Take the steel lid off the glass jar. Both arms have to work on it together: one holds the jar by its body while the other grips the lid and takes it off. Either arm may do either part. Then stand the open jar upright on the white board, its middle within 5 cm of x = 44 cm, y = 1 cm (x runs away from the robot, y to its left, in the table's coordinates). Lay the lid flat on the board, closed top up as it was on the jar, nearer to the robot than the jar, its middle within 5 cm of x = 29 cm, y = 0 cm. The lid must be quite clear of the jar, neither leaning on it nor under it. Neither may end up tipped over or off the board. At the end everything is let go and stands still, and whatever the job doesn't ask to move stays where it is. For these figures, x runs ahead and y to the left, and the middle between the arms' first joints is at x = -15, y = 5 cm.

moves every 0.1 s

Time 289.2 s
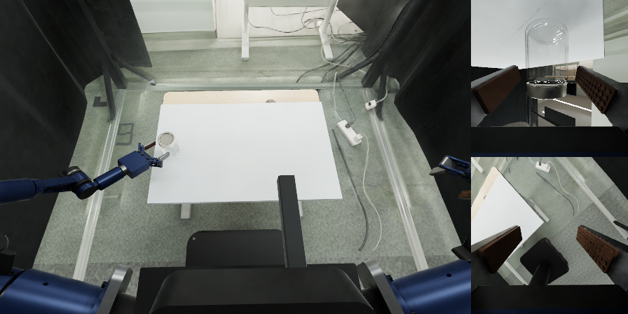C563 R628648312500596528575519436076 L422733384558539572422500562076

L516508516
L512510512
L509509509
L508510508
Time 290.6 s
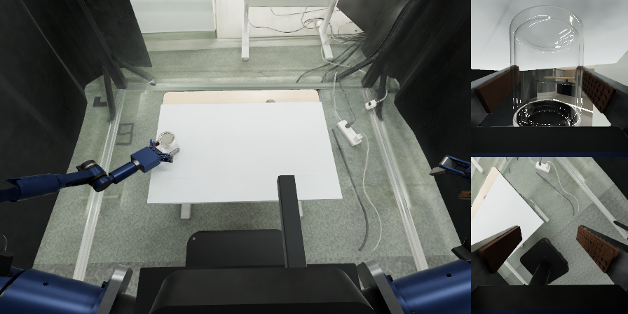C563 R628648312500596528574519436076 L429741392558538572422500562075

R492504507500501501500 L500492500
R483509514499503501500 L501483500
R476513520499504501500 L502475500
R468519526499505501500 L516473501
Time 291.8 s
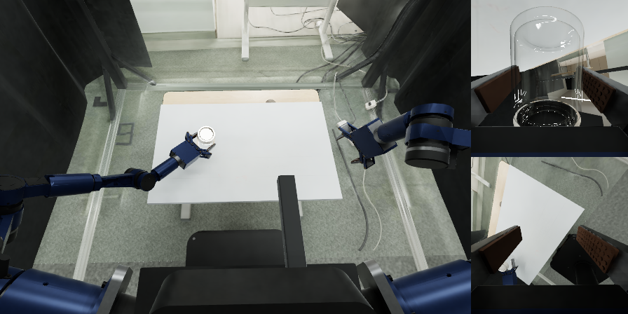C563 R580674350495595530550529419076 L472730394554537576426477564075

R453531533500506503500 L556502498508502508490
R451532533501506503500 L557502497507502507490
R452532533501506503500 L557501498507502506490
R452532532501506503500 L554502498505502505490
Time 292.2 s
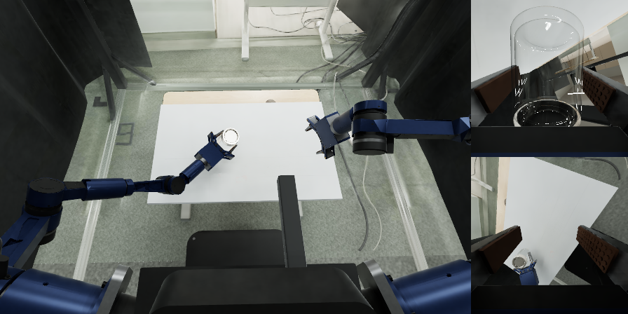C563 R560687365494594533540532414076 L494731394552535578431462562075

R451532532501506503500 L551501498504502504490
R450532530501506503500 L542500498503501503490
R451533530501507503500 L534500498
R451533528501506503500 L521500499
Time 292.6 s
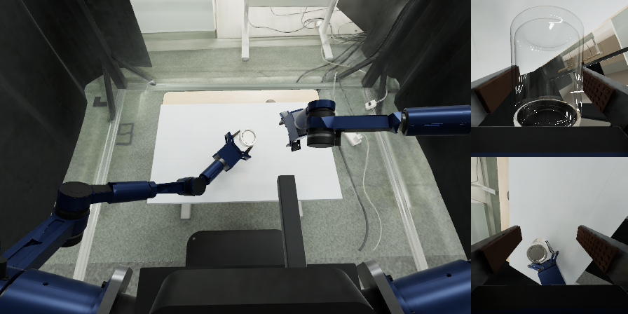C563 R539700379493593535529536411076 L510731394551534579434458562075

R451532526501506503500 L514500499
R458528517500504502500 L506500500
R465524510500502501500 L502500499
R476516502 L500500500
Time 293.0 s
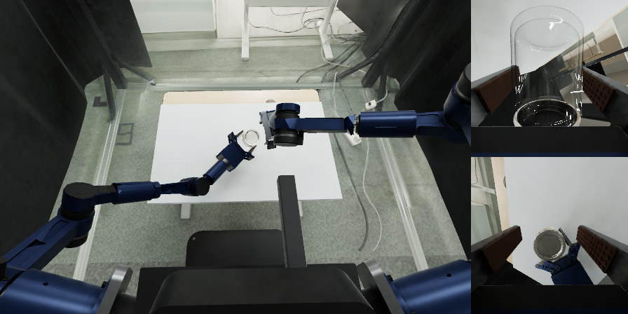C563 R523710386492593536523537410076 L512731395551534579434458562075

R485511499
R493505499
R497501499
hold
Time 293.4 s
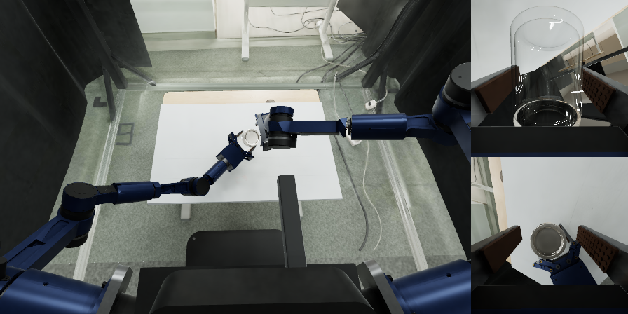C563 R520712385492593536523537410076 L512731395551534579434458562075

hold
R499504501
R498507502
R497511504
R496515505
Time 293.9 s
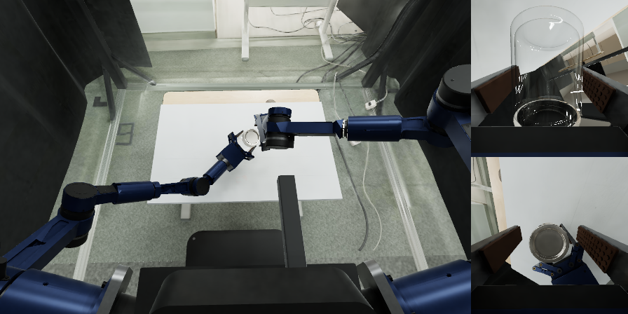C563 R519716387492593536522537410076 L512731395551534579434458562075

R494516505
R492516504
R487511501
R484506497
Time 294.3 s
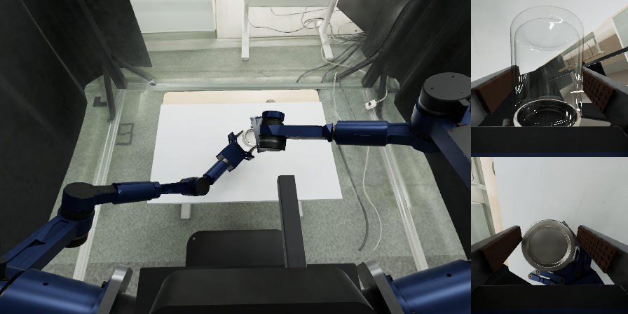C563 R515721388492593536522537410076 L512731395551534579434458562075

R486501496
R490499497
R495499499500499500484
R498500500500499500484
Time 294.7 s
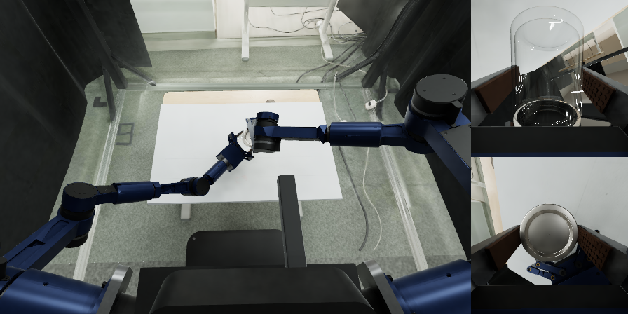C563 R512721387492593536523537410072 L512731395551534579434458562075

R500500500500500499488
R499500500500500500489
R499500499500500500489
R500500500500500500489
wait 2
R500500500501495498490
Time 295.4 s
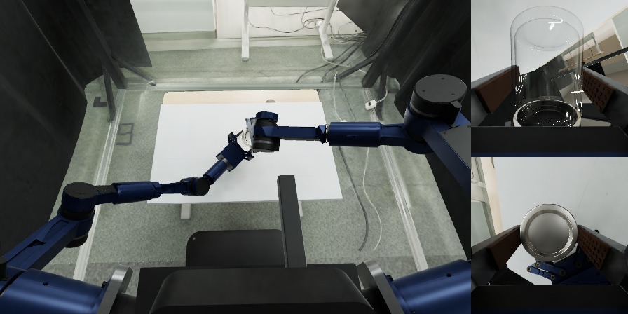C563 R512721387492593537524537410071 L512731395551535579433458562075

R500500500503491497490
R500499500506481494490
R500499500509472491490
R501500501510469489490
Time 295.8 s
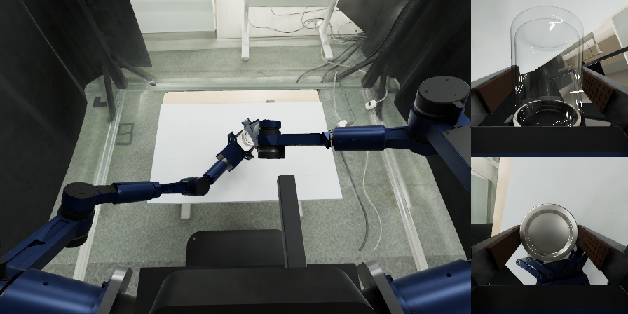C563 R511721388489590542550542424071 L512731395551534579433458561075

R501500500511467489490
R501500500511467489490
R501500500510468489490
R501500500510468489490
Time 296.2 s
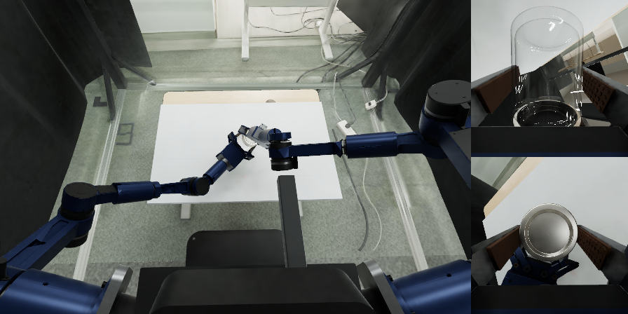C563 R511720388479584550588538473071 L512731395551534579433458562075

R502500500511467490490
R502498499511467490490
R503496499510468489490
R505490498506482494490
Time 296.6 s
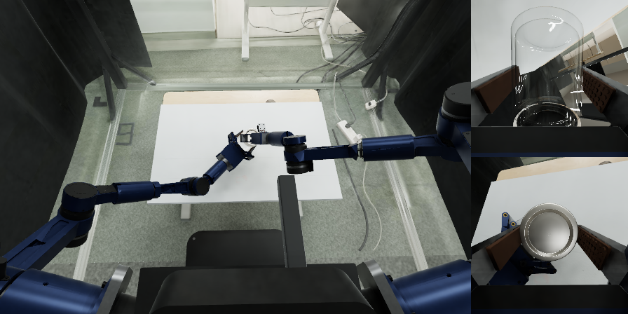C563 R512719387467580550594525521071 L512731395551534579434458562075

R507486496502496499490
R505489497
R503492498
R501496499
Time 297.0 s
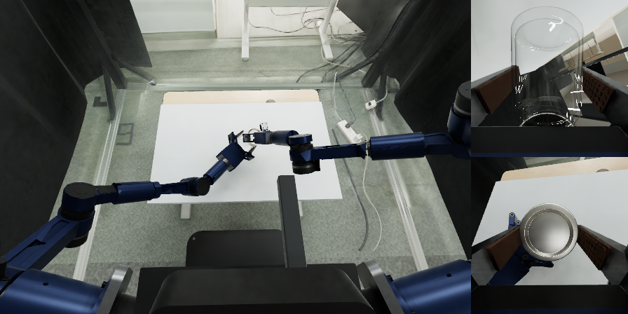C563 R513715386467579551594524524071 L512731395551534579434458562075

hold
hold
hold
R501501496 L500501501
R501502490500499499490 L500502502499500499490
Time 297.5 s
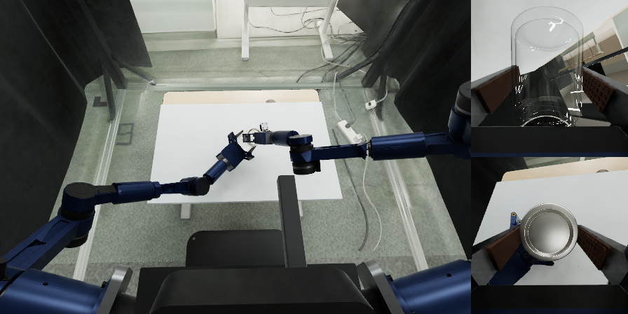C563 R513714385467579551594524524071 L512731395551535579433458562075

R500503478498495497490 L499503505496500496490
R499504468497491495490 L500503507493501494490
R500507461495484490490 L499503507492501492490
R500510456492479486490 L498503507491500491490
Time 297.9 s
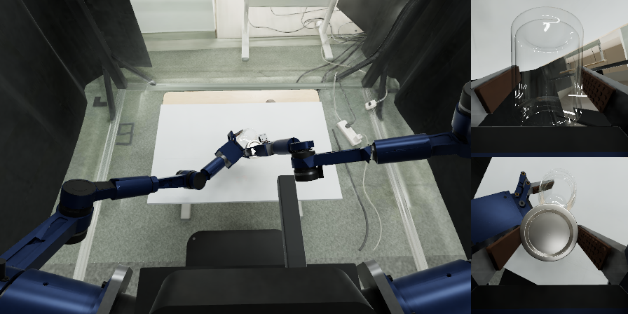C563 R515718370469586539590514540071 L512733397556537574430474566075

R499517461492477485490 L498504507491500492490
R497525467492476485490 L499504507491500491490
R497540480492479486490 L499507507494500494490
R495549490493481487490 L498510507497501497490
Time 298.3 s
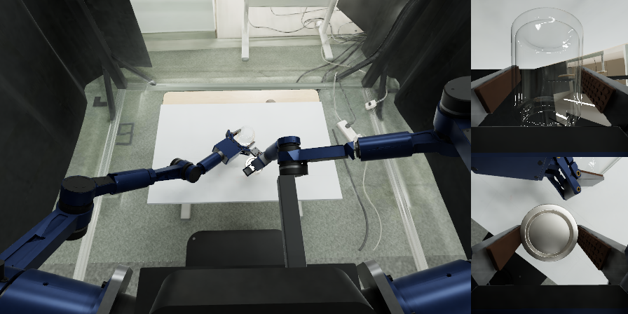C563 R514728359478595522575502566071 L511735400560538571427488568075

R496548495495489493490 L499510504
R495543498498497498490 L500509502
R498532499 L501507500
R498522498 L500506499
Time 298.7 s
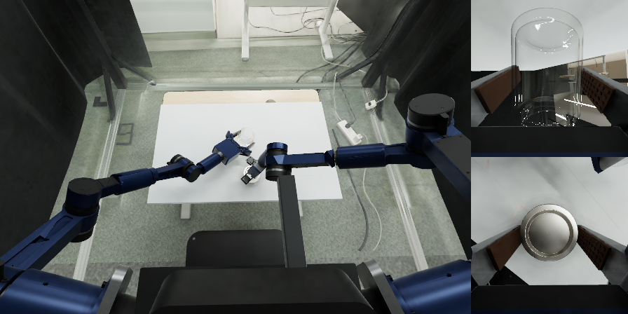C563 R513747358483597517569500573071 L511739400561538569428490569075

R499514500500500500508 L500504500
R499509500 L500504500
R499505499500500500514 L500504500500500500514
R500503499500500500505 L499504501
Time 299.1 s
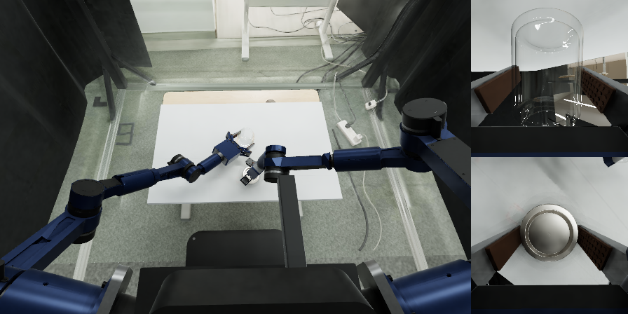C563 R513750358483597517569500573073 L511740401561538570428491568075

L498504502
R500502500 L498504502
L499502501496500497500
R500502500 L500501500492500493500
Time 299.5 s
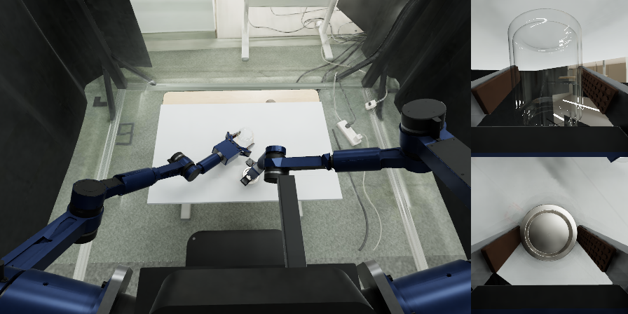C563 R513751358483597517569500573075 L511741401563538568427497569076

L499501501496500496500
hold
hold
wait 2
R500495500 L498501498
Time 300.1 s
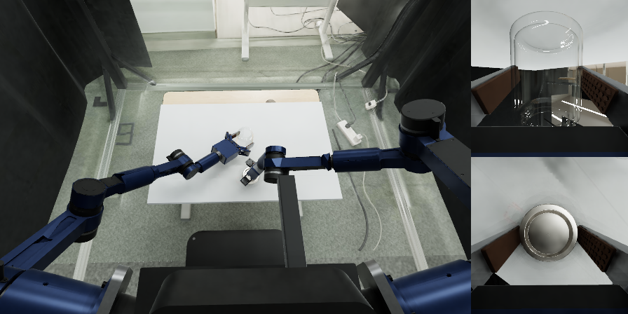C563 R513751358483597517569500573075 L510742401563538567427499569076

R500490500 L496502496
R500482501 L494503494
R500477500 L493504493
R506469496 L489504490
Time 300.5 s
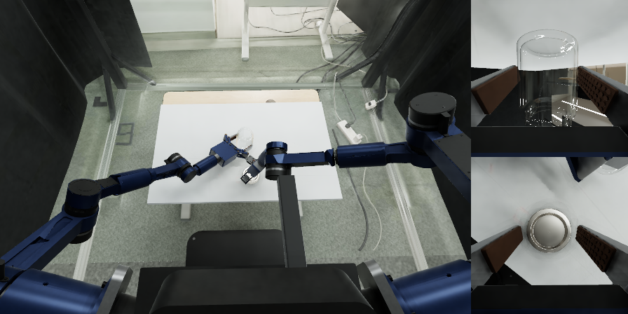C563 R513743358483597517569500573075 L508743398563538567427499569076

R510462492 L485504486
R517462487 L477498480
R521465482 L473490476
R521469482 L473484478
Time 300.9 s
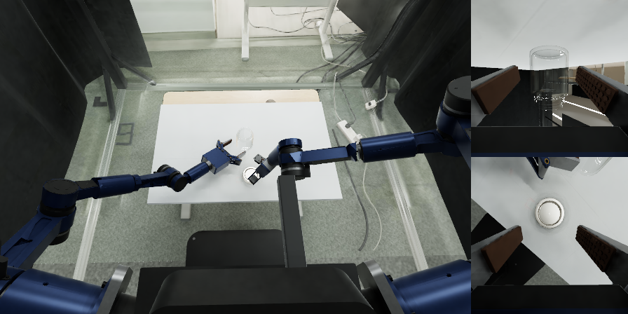C563 R520728351483597516569500573075 L500740389564538567428499569076

R520471484 L477481481
R514479489 L484486488
R509487494 L490492493
R504494497 L496496497
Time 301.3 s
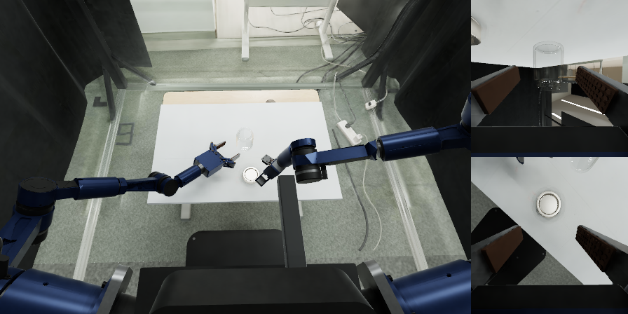C563 R526721347483597517569500573075 L495735384563538567428500569076

R501498500 L498500500
hold
hold
hold
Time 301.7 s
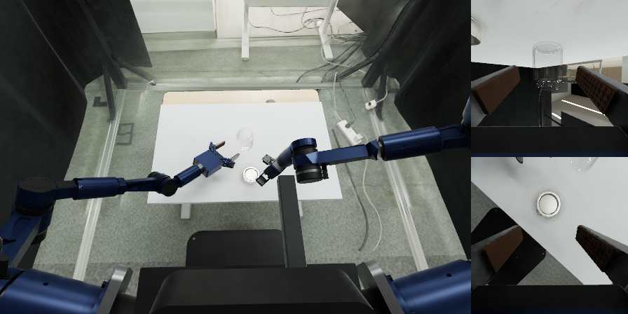C563 R526720347483597517569500573075 L495735384563538567427500569076

hold
hold
hold
hold
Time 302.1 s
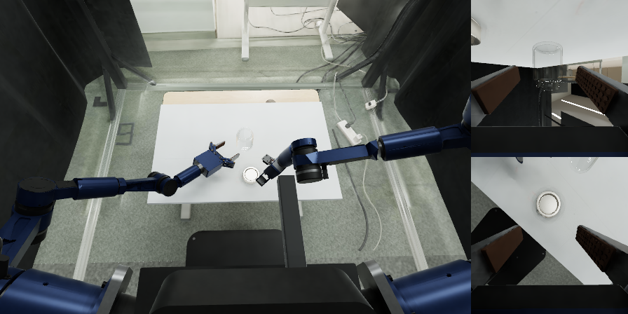C563 R526720347483597517569500573075 L495735384563538567427500569076

hold
hold
hold
hold
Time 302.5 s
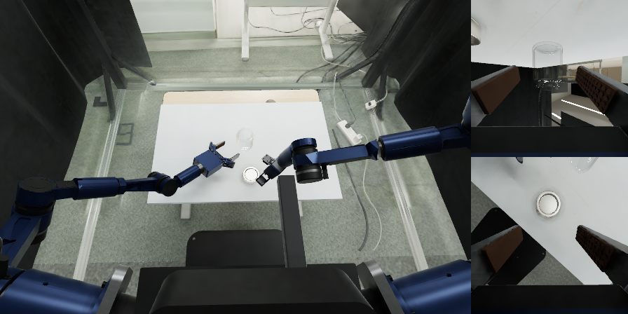C563 R526720347483597517569500573075 L495735384563538567427500569076

done
